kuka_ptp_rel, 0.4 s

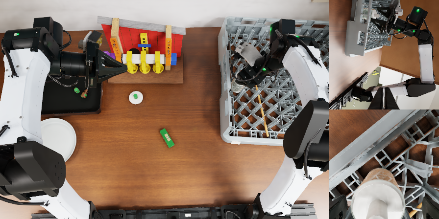R joints -8 120 102 -58 -15 -52, 461 -272 105, 25 22 -94, 71 -71 2, 72. L joints 6 111 109 -84 70 -12, 382 126 297, 9 -94 -34, 18 -32 93, 3. Camera 70 27 792, 36 -1 -93, -4 -100 0

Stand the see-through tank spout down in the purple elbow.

R: PTP_REL {A1 -0.22, A2 0.43, A3 0.34, A4 -0.22, A5 -0.42, A6 -0.21}
R: GRIP(72.9)
L: GRIP(2.4)
